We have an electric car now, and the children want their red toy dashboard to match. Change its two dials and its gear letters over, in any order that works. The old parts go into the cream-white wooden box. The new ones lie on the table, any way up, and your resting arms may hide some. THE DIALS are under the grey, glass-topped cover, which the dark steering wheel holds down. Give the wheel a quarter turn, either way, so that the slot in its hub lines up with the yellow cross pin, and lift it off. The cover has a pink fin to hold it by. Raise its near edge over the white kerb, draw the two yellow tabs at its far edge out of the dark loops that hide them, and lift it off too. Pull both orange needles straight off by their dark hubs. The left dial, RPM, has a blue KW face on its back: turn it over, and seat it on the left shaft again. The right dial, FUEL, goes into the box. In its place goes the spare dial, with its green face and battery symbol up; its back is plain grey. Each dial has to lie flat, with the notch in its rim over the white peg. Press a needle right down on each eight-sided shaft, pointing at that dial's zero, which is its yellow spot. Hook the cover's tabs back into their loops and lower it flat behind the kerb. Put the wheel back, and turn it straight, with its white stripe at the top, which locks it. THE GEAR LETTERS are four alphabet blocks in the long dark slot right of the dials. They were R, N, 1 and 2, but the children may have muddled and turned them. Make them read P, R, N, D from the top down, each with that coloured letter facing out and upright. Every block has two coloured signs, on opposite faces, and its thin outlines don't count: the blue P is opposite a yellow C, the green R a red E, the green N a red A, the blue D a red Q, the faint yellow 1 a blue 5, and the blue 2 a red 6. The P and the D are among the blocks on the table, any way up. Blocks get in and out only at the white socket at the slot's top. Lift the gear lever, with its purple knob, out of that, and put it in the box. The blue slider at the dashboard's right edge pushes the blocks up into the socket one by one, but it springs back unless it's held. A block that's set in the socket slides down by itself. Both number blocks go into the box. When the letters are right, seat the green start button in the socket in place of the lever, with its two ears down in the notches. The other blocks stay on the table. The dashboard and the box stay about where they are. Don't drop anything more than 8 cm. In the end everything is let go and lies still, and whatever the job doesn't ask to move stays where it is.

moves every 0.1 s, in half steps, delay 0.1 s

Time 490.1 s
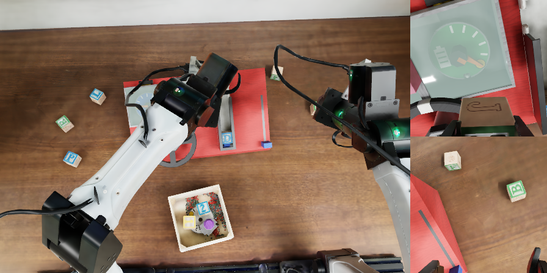C570 R571660328503579561593519470050 L501672332495589545599509493030

R539546443496516512500 L562492550525476492490
R545552436498518512500 L576494553526476489490
R528534458500512511500 L568510550522478491490
R508526477499506507500 L551518546519482494490
R498524490496502506500 L536522541516484498490
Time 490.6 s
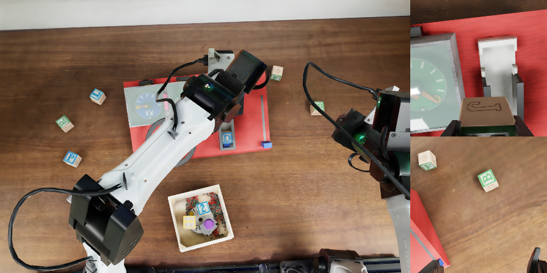C570 R580663319506578562589524461050 L513672340496584554600501506030

R497526493496502506500 L528516532513488499490
R497524493496502506500 L521514526512492502490
R497524493495502504500 L516514524510496503490
R500516494 L514516523510498504490
R501508497 L508522520507498506490
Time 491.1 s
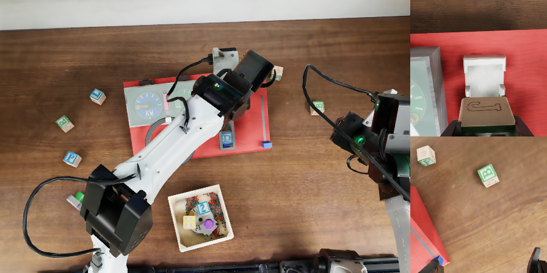C570 R579665318505579561589525461050 L516675345496582557599498511030

R501504497 L505528517505498507490
L502534514503498507490
L502536514502498510490
L499540509500498511490
L499538507500500511490
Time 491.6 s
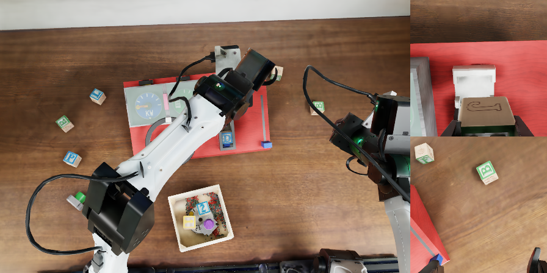C570 R579666317504580560588525460050 L518676347497581559599495511030

L497530508500500511490
L495528504500500511490
L495526504500498511490
L495526504500498511490
L495526504500498511490
L497524503499500509490
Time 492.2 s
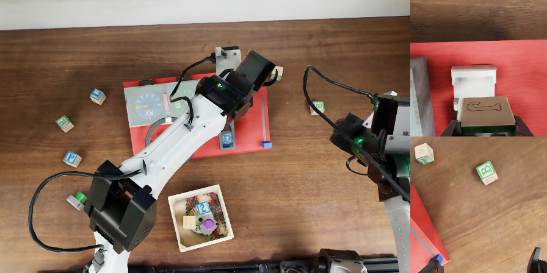C570 R579666317505580560588525460050 L518678348496581559599497512030

L498516501500500506490
L500506500
hold
hold
hold
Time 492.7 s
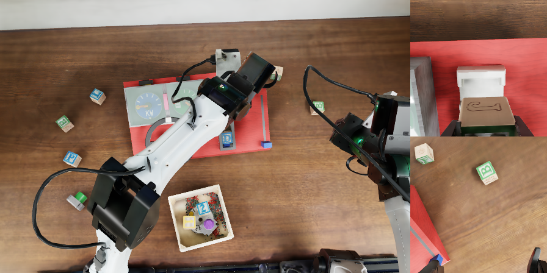C570 R579666317505580560588525460050 L517680348493580559599500512030

hold
L499504503
L495506504500502496490
L494514507
L495520504
L496508506
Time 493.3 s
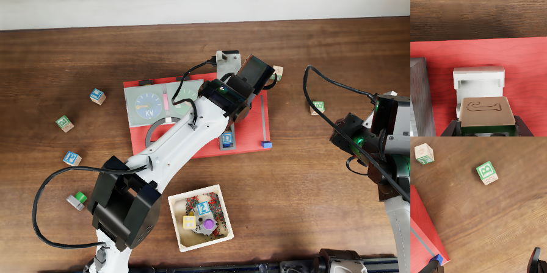C570 R579666317505580560588525460050 L518682349493580560599500511030

L496510506
L497514508
L496520506
L497522503495500498490
L497522503495500498490
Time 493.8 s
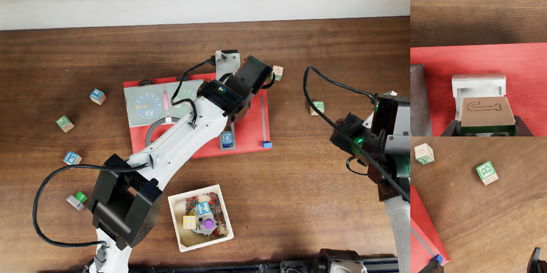C570 R579666317505580560588525460050 L517684350493579561599500511030

L499518503
L499516503
L496512502
L496510502
L496508502
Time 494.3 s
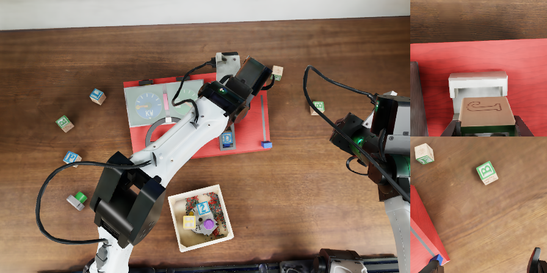C570 R579666317505580560588525460050 L517686351493579560599500512030

L498506501
L498506501
L498506501
L497504499
L499504498
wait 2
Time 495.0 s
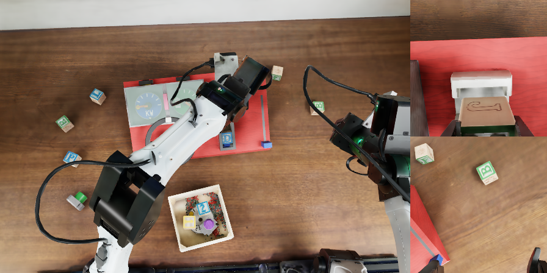C570 R579666317505580560588525460050 L517687351494580559599499511030

hold
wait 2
L496500502
L493500505499500498490
L493500503
L496498502
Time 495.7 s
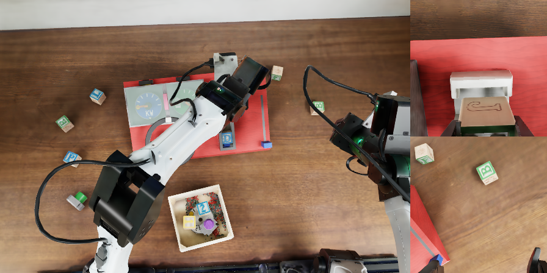C570 R579666317505580560588525460050 L517688351494581559599498512030

hold
L502496499
L500496500
L500496500
L500496500
L500496500
L500496500
L500496500
L500496500
L500494500
L500496500
L500496500493500499490
L499500498485502500490
L502500504488502498490
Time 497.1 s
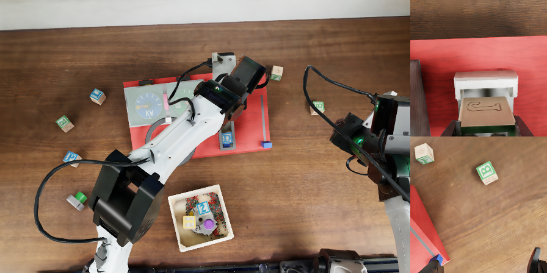C570 R579666317505580560588525460050 L516688351494582557599499511030

L506510510493502499490
L509516511
L509516511
L508514510
L509516511
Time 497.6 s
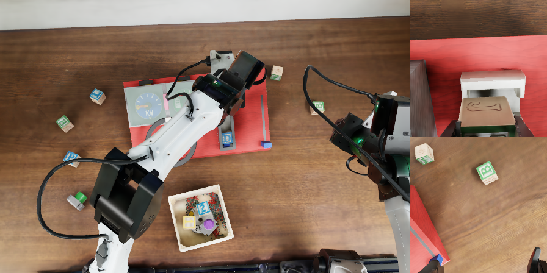C570 R579666317505580560588525460050 L515688351495584554599499511030

L509516511
L509516511
L509516511
L509516511
L506516509
L502518504
hold
L499496498
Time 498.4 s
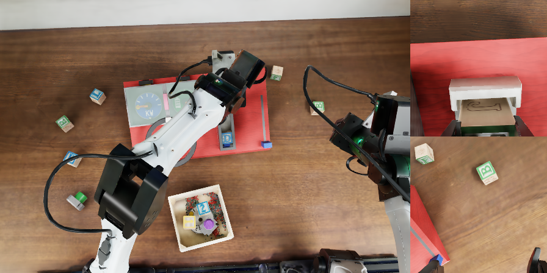C570 R579666317505580560588525460050 L516691353495585553599499510030

L499496498
L499496498
L500496500
L500496500
L500496500
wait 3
L500496500502498499523
L500498500502498499523
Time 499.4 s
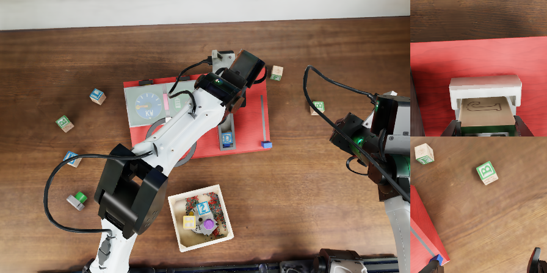C570 R579666317505580560588525460050 L516691353495585553599499510031

L498498501502498499519
hold
hold
hold
hold
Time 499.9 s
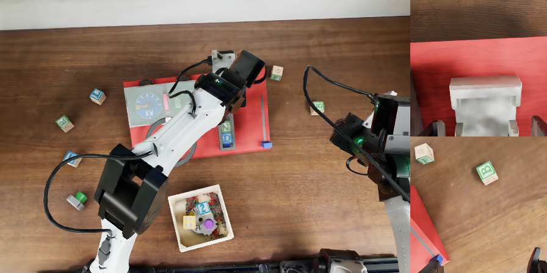C570 R579666317505580560588525460050 L516691353495585553599499511051

hold
L500482489
L500468478
L499444466
L498418458
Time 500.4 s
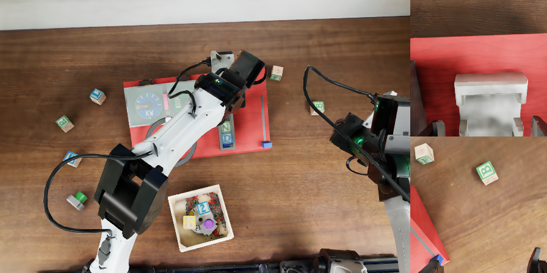C570 R579666317505580560588525460050 L515691352494585552599500512051

L477388460505486491500
L450370468507472484500
L432382491509460479500
L420406511508452477500
L412440517502450480500
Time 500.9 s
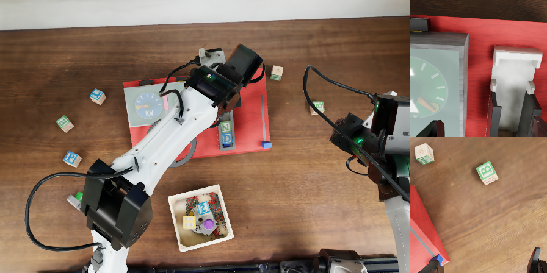C570 R579666317505580560588525460050 L508677345491587548597497524052

L416460517501450480500
L420466515500450478500
L424470516500450478500
L425480513499450477500
L428492514497452477500
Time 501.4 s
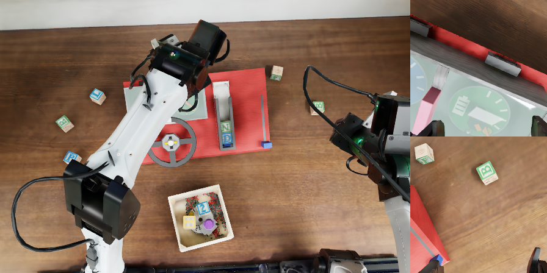C570 R579666317505580560588525460050 L489672349482589542582490556052

L427504510494452479500
L429510512494452481500
L428518510492452481500
L429524507492452481500
L429524507492452481500
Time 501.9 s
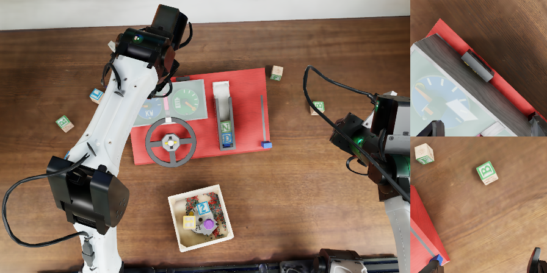C570 R579666317505580560588525460050 L471672351478592533558485580052

L429522505494452481500
L430524503494452481500
L429526501492452481500
L430528498492452481500
L430530498494450481500
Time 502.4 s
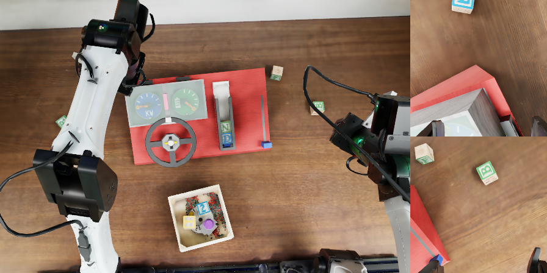C570 R579666317505580560588525460050 L454676352476595522527485595052

L431532494495450483500
L430532492495450483500
L431534489493450483500
L433536489493450483500
L432540487493450483500
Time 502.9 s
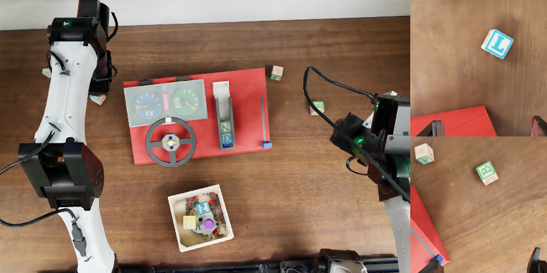C570 R579666317505580560588525460050 L436681351477597512492486599052

L433540484495450483500
L433542480495450483500
L435544479493452483500
L461534484495466487500
L464538485495468487500
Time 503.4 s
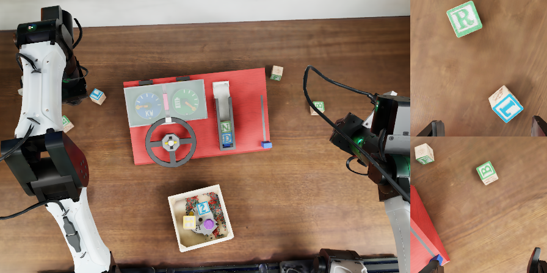C570 R579666317505580560588525460050 L420688347481598502460491591052

L460542482494464485500
L466540481493470488500
L466546479493470488500
L475544482493474488500
L479546480493476488500
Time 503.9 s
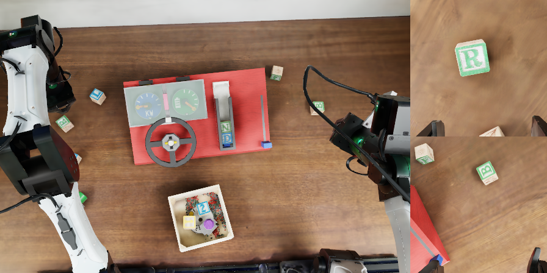C570 R579666317505580560588525460050 L411694344485599496442494581052

L484548481491480489500
L491546484493486488500
L499546487494490490500
L504546488492494490500
L507546484491496489500
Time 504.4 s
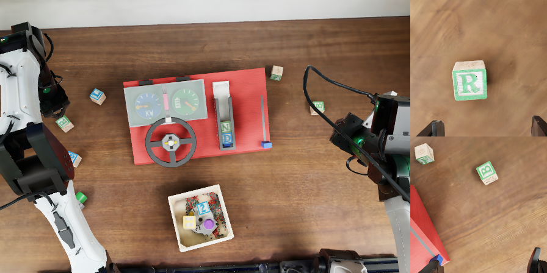C570 R579666317505580560588525460050 L406698342488599493433497575052

L505544485492496490500
L505544485492496490500
L505542485492496490500
L505540485492496490500
L505534487492498490500
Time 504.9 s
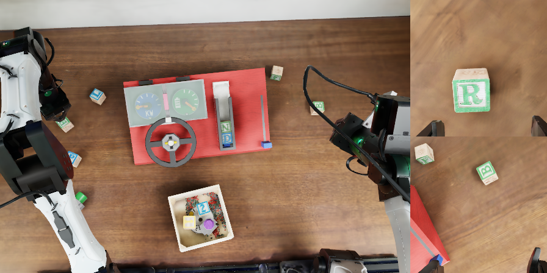C570 R579666317505580560588525460050 L406702341488599492432498573052

L508530488494498490500
L509526490494498491500
L509524490494498491500
L509524490494498491500
L507522491495500493500
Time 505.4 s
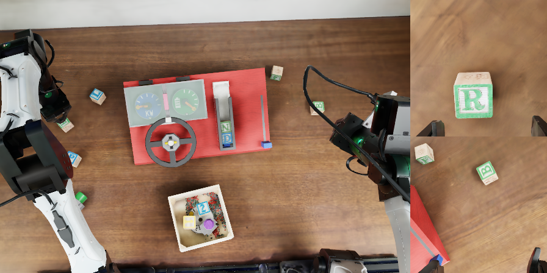C570 R579666317505580560588525460050 L406704341490599491431500573052

L506514493496500495500
L503506497
hold
hold
hold
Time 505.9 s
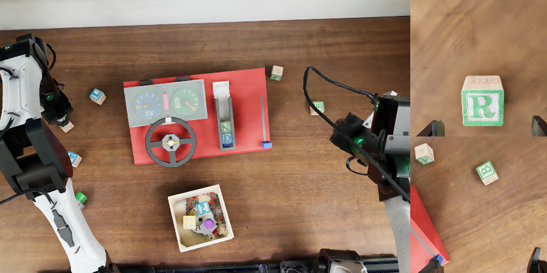C570 R579666317505580560588525460050 L406706340493599489431503572052

L503504501
L507510501500504500500
L505518502
L504520500
L503522501
L502520499
L502512499
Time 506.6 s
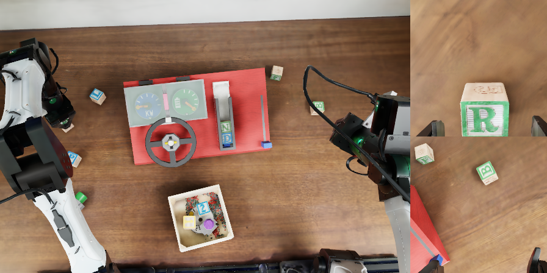C570 R579666317505580560588525460050 L407711340493599489431503572052

L500510500
L501512502
L500514500
L499514498
L497514499
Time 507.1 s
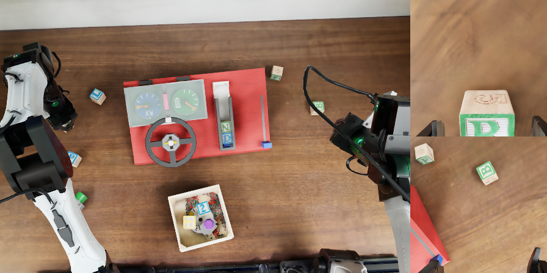C570 R579666317505580560588525460050 L407714339493599489431503573052

L498508501
hold
hold
hold
L498502501500502500460
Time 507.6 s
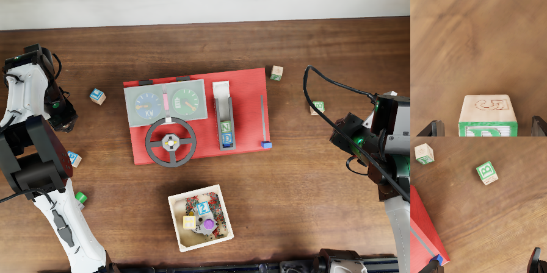C570 R579666317505580560588525460050 L407715339493599489431503573052

L500502500500502500460
L500502500500502500469
L500502500500500500471
L500502500500500500471
L500502500500500500471
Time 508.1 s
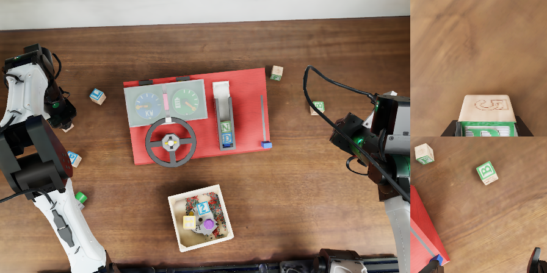C570 R579666317505580560588525460050 L406715339493599489432503573029

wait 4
L500476500
L500452500
L509408511509508505490
L514366529519514510490
L536342541528526515490
L530356542528524515490
L548348543531532518490
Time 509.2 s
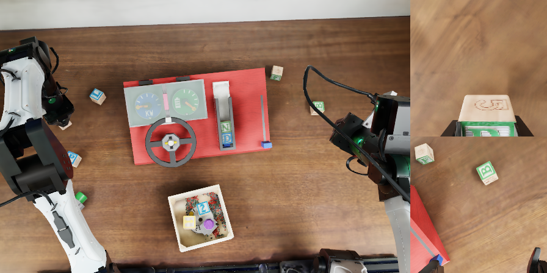C570 R579666317505580560588525460050 L409705339492599489436503577029

L557360535525538518490
L571360531524546521490
L578360533524552523490
L580362528524552523490
L578370522524552523490
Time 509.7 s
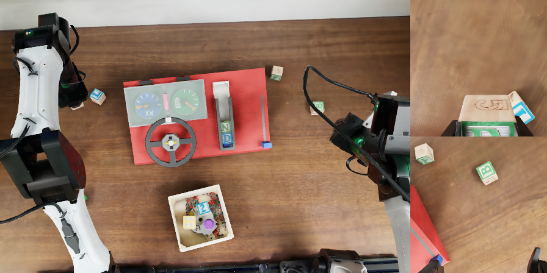C570 R579666317505580560588525460050 L423689346486599502459492591029

L577378518524552523490
L577384514522552521490
L577390510520550522490
L554406506518536518490
L554406504520536518490
